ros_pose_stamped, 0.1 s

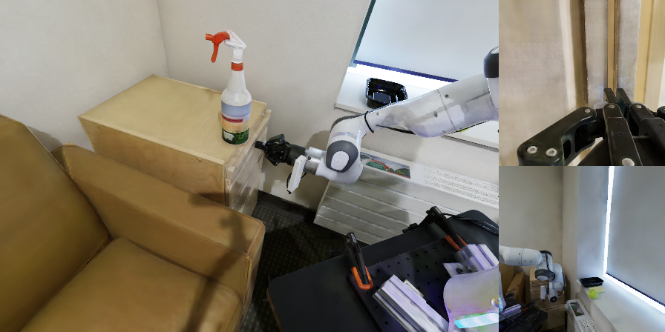R 653 133 -60, 65 76 0, 3 -2 100, 8. Camera 36 425 482, 67 -28 -69, -33 -94 7
pose: {position: {x: 0.6525, y: 0.1332, z: -0.0603}, orientation: {x: 0.260, y: 0.659, z: 0.667, w: 0.233}}
gripper: {position: 0.0076}

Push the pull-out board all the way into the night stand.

pose: {position: {x: 0.6618, y: 0.1400, z: -0.0507}, orientation: {x: 0.244, y: 0.665, z: 0.663, w: 0.242}}
gripper: {position: 0.0080}
